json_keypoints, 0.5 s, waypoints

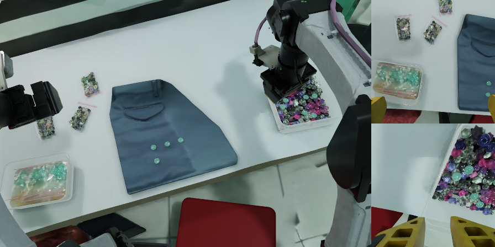R 382 -140 130, -1 0 -100, 56 -83 0, 23. L 239 372 304, 43 19 -88, 38 -92 -1, 94. Camera 3 -3 725, 45 14 -88, 6 -99 -12
{"right": {"points": [383.2, -139.7, 250.5, 369.9, -122.2, 130.6, 393.9, -157.7, 130.4]}, "left": {"points": [187.1, 350.0, 410.1, 260.6, 319.4, 303.7, 216.9, 425.1, 304.6]}}

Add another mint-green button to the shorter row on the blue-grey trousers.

{"right": {"points": [399.0, -217.8, 217.9, 387.0, -199.0, 98.1, 406.2, -237.0, 97.8]}, "left": {"points": [187.1, 349.5, 410.2, 260.6, 319.4, 303.6, 216.5, 424.9, 304.7]}}
